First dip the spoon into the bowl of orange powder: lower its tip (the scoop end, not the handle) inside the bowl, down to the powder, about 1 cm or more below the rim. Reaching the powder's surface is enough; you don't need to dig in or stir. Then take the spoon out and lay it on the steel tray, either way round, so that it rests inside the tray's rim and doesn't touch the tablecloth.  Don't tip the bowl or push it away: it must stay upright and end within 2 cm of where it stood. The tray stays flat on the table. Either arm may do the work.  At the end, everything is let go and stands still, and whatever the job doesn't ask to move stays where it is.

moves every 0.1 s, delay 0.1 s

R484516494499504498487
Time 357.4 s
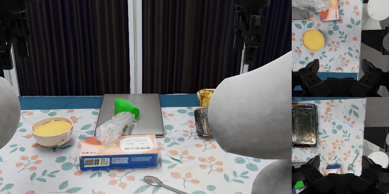C524 R554559427500600503497503400085e552477306 L428562426500600499497499400085e427476309

R469531488499509497487
R455544484499511496475
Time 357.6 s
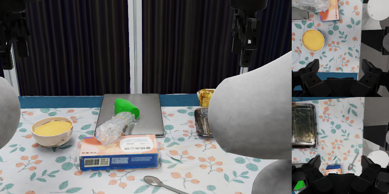C524 R547565424502600501491501400073e551477306 L428562426500600499497499400085e427476309

R456543484499512496484
R456543485498513495471
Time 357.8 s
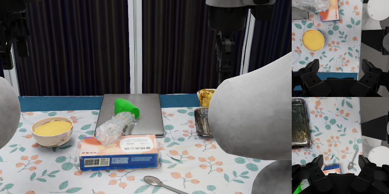C524 R538574420505600500482501402063e550476307 L428562426500600499497499400085e427476309

R455545486498512495479
R457547486498512496474
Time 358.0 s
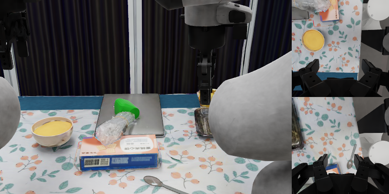C524 R529583417509600498473500404045e548475311 L428562426500600499497499400085e427476309

R459547485498512496483
R464550487498512496486
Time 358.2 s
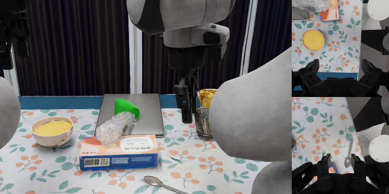C524 R521593414512599495464500407035e545472318 L428562426500600499497499400085e427476309

R466553488498512496493
R481548492499508498500
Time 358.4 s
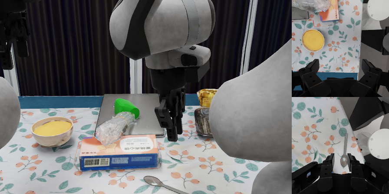C524 R513604410514599492455499411028e542470329 L428562426500600499497499400085e427476309

R491541496500504498500
R500521499
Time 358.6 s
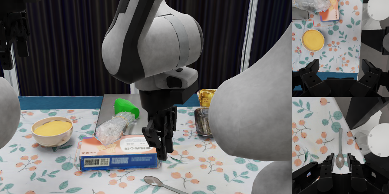C524 R511613409515599492452500412028e540469339 L428562426500600499497499400085e427476309

R499506500
R500497502
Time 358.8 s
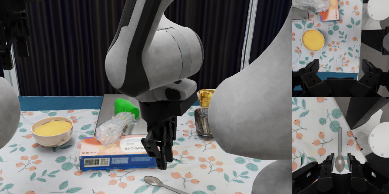C524 R511615409515598492452500412028e540469342 L428562426500600499497499400085e427476309

R500498500
hold
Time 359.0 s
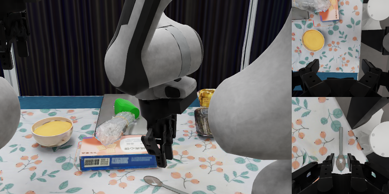C524 R511614409516598492452500412028e540469341 L428562426500600499497499400085e427476309

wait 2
R505515497
R510529494
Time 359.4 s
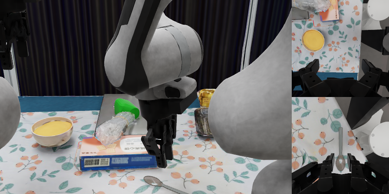C524 R512616409516598491452500412028e540469344 L428562426500600499497499400085e427476309

R510535496
R506529500
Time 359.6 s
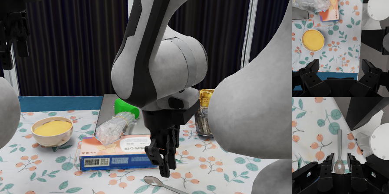C524 R514624407515598491452499412028e540470352 L428562426500600499497499400085e427476309

R502518502
R502514501
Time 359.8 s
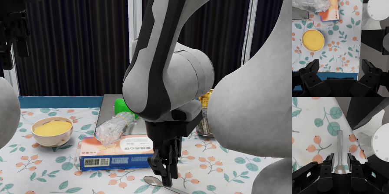C524 R515628407515598491452500412028e541471359 L428562426500600499497499400085e427476309

R502509500
R502507501
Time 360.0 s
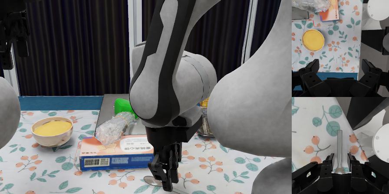C524 R515630407516598491452500412028e542472363 L428562426500600499497499400085e427476309

R501505501
R500504501
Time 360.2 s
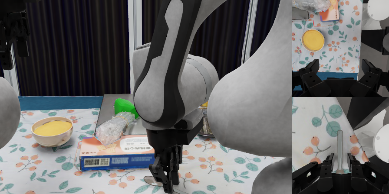C524 R515631407516598491452500412028e543472365 L428562426500600499497499400085e427476309

R500502501500499501472
R500501501500499500472
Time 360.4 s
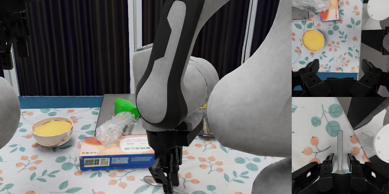C524 R515632407515598491453500412025e543472366 L428562426500600499497499400085e427476309

R501501501500500500475
R501501501500501500484
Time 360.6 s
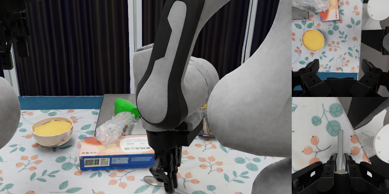C524 R515632407515598491453500412008e543472366 L428562426500600499497499400085e427476309

R500501501500500500493
R500501500500500500493
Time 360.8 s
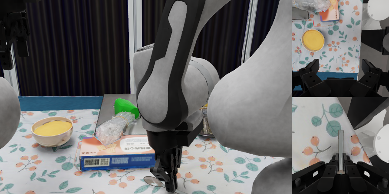C524 R515632407515598491453500412008e543472367 L428562426500600499497499400085e427476309

R500500500500500500493
hold
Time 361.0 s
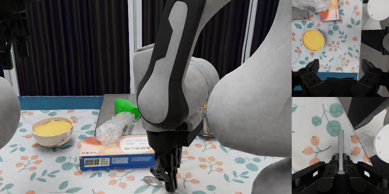C524 R515632407515598491453500412008e543472367 L428562426500600499497499400085e427476309

hold
R498481500
R497461501499502500493
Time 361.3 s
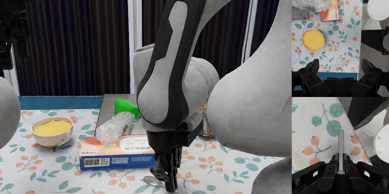C524 R515631407515599491452499412008e542471362 L428562426500600499497499400085e427476309

R489441502494507498493
R479435500488512498493
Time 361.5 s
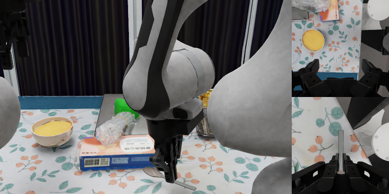C524 R514619408516598489448499414008e540470349 L428562426500600499497499400085e427476309

R468441506483517499493
R469449512482519498493
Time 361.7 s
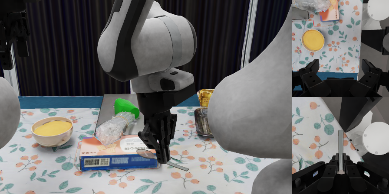C524 R507605409514596475438489422008e539469343 L428562426500600499497499400085e427476309

R461459515481519498493
R452462518481520498493
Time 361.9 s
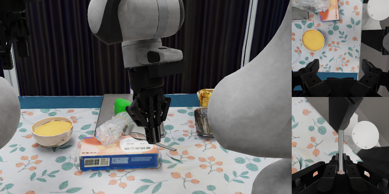C524 R500597411511591461427481434008e540470351 L428562426500600499497499400085e427476309

R448470523481520497493
R448477525480520497493
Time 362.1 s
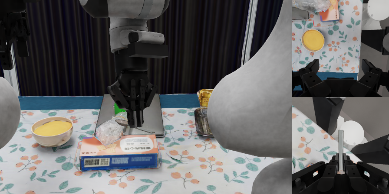C524 R489590416505585447417474450008e541473365 L428562426500600499497499400085e427476309

R445484528481519498493
R444486530483518498493
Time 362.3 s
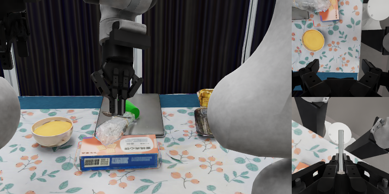C524 R478587422497576435411469468008e542479380 L428562426500600499497499400085e427476309

R444490532486515497493
R445494532487512498493
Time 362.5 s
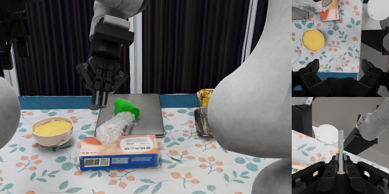C524 R466585429490569428407468482008e540487393 L428562426500600499497499400085e427476309

R448506533492507499493
R451516534497502500493
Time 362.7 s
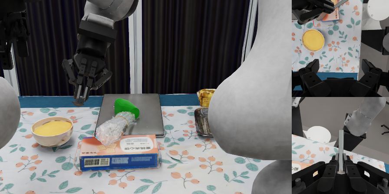C524 R455587436485564424406467491008e536497402 L428562426500600499497499400085e427476309

R455528530e459551524
R459534527e456555518
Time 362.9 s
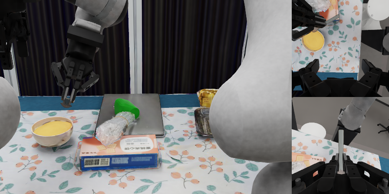C524 R446593442485564424406468491008e529508408 L428562426500600499497499400085e427476309

R471535521
R481531517
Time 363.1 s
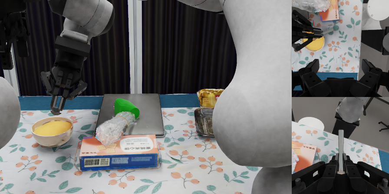C524 R438602446486564424406468490008e522519411 L428562426500600499497499400085e427476309

R494513510
R497499503
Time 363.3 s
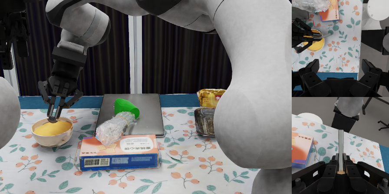C524 R437608449485563424406468491008e519525413 L428562426500600499497499400085e427476309

R499491499
R500495499
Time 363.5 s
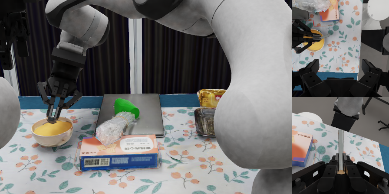C524 R436606449486564424406468490008e519526413 L428562426500600499497499400085e427476309

hold
hold
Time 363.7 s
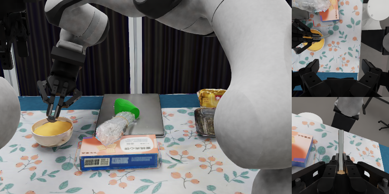C524 R437606448486564424406468490008e519525413 L428562426500600499497499400085e427476309

R499497500
R500498500
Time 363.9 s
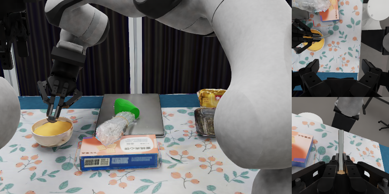C524 R437606449486564424406468490008e519525413 L428562426500600499497499400085e427476309

hold
hold
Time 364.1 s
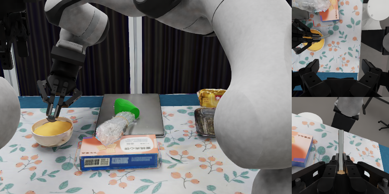C524 R437606449486564424406468490008e519525413 L428562426500600499497499400085e427476309

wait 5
R500509500
R500518500
R499522500
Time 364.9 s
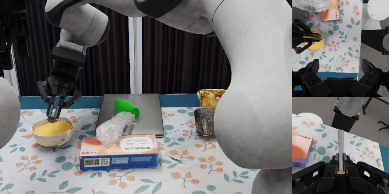C524 R437609448486563424406468491008e519526413 L428562426500600499497499400085e427476309

R499519501
R499510502e489503496
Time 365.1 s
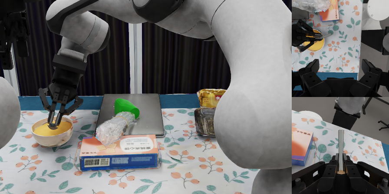C524 R437613448486563424406468491008e518528414 L428562426500600499497499400085e427476309

R499507502e489502495
R499504500
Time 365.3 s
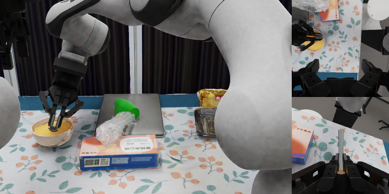C524 R437614449486564424406468491008e517528413 L428562426500600499497499400085e427476309

hold
R501501501
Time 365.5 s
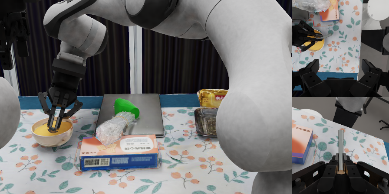C524 R437615448486564424406468490008e516528413 L428562426500600499497499400085e427476309

hold
hold
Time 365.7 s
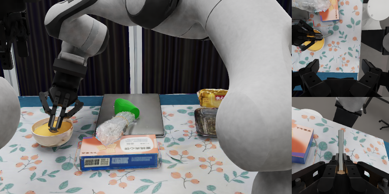C524 R437615448486564424406468490008e516528413 L428562426500600499497499400085e427476309

hold
R500480501
R502458501
R518443504502498499493
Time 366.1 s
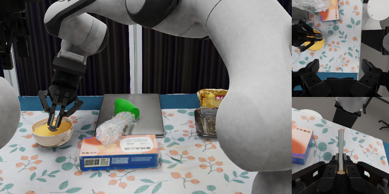C524 R437607449486564424406468490008e517524412 L428562426500600499497499400085e427476309

R533446507503497500493
R548463511504495500493
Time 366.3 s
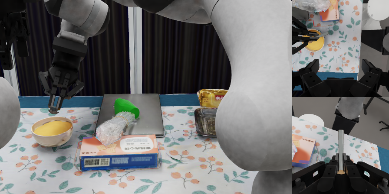C524 R443595450488566426406468487008e520516410 L428562426500600499497499400085e427476309

R554472512506494500493e516463485
R557482513508492500493e514464482
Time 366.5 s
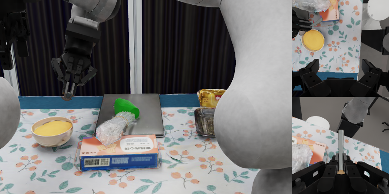C524 R455589454491569428407469482008e524508407 L428562426500600499497499400085e427476309

R557486511509491501493
R559497513509491501493
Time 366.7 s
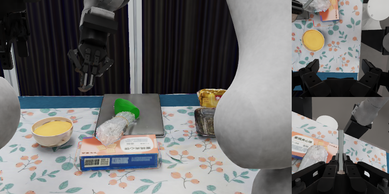C524 R466585456495574432409470473008e528502404 L428562426500600499497499400085e427476309

R562502515510491501493
R562504514511490501493
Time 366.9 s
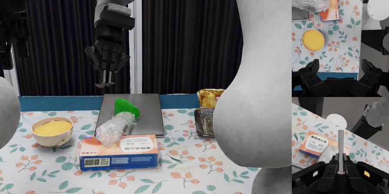C524 R480586460499578437411471465008e532496400 L428562426500600499497499400085e427476309

R560503513511489500493
R560506513511489500493
